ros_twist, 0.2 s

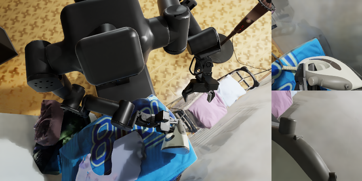R 345 223 98, 44 86 -26, 89 -39 23, 25. L 256 326 133, 78 -23 -59, -28 -96 0, 107. Camera 270 11 938, -20 6 -98, 27 96 0

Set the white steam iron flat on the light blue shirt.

right_twist: {linear: {x: -0.005, y: 0.000, z: 0.107}, angular: {x: 0.00, y: 0.00, z: 0.01}}
right_gripper: {position: 0.000}
left_twist: {linear: {x: 0.000, y: 0.000, z: 0.000}, angular: {x: 0.00, y: 0.00, z: 0.00}}
left_gripper: {position: 0.107}
